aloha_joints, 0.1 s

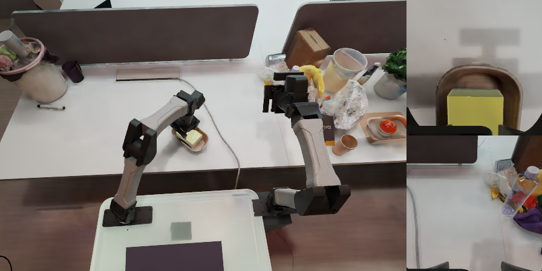R joints -1 73 79 -45 0 1, 340 -312 251, 78 -2 -63, -2 -100 0, 74. L joints -38 131 114 -73 -14 -84, 346 38 53, 15 20 -97, 72 -69 -3, 56. Camera -162 2 957, 48 -3 -88, -7 -100 0
[-0.661, 2.286, 1.986, -1.276, -0.247, -1.464, 0.75, -0.009, 1.266, 1.381, -0.793, 0.009, 0.009, 1.00]

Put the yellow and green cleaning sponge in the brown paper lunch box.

[-0.664, 2.300, 1.977, -1.254, -0.246, -1.477, 0.63, -0.009, 1.266, 1.381, -0.793, 0.009, 0.009, 1.00]
